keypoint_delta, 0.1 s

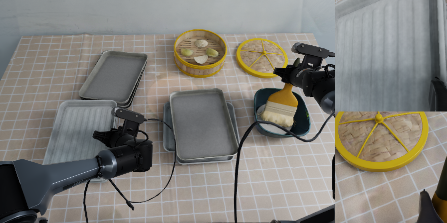R 410 575 476, 22 70 68, 95 1 -31, 29. L -168 635 284, -49 70 52, 82 57 -1, 6. Camera 727, 0 86 50, 100 0 0

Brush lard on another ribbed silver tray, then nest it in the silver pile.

R500503499526500492470500511 L496509500487494496497499496
